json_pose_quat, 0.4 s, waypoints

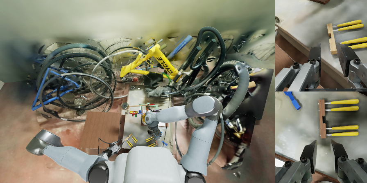R 244 -82 69, -19 -13 -97, -42 91 -4, 22. L 190 178 59, 64 -56 -52, -74 -64 -22, 23. Camera 79 34 1187, 46 3 -89, 5 -100 -1
{"right": {"position": [0.244, -0.082, 0.069], "rotation": [0.106, 0.214, -0.970, 0.043], "gripper": 0.022}, "left": {"position": [0.190, 0.178, 0.059], "rotation": [0.109, 0.770, -0.411, 0.476], "gripper": 0.023}}

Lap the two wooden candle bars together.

{"right": {"rotation": [0.106, 0.213, -0.970, 0.042], "gripper": 0.024}, "left": {"position": [0.181, 0.180, 0.052], "rotation": [0.146, 0.828, -0.362, 0.402], "gripper": 0.024}}
